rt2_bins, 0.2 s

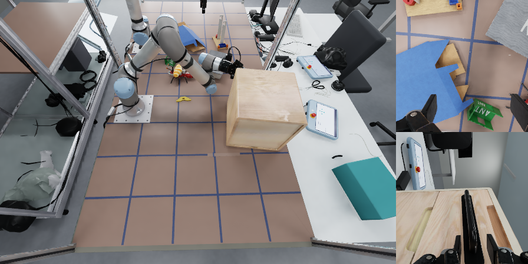R 756 -296 254, 87 -49 0, 0 0 100, 36. L 500 265 347, -3 -4 -100, 11 -99 3, 89. Camera 421 -1124 993, 3 49 -87, 100 -3 2

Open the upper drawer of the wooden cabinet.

0 132 126 128 128 128 128 150 128 128 128 128 128 128 0
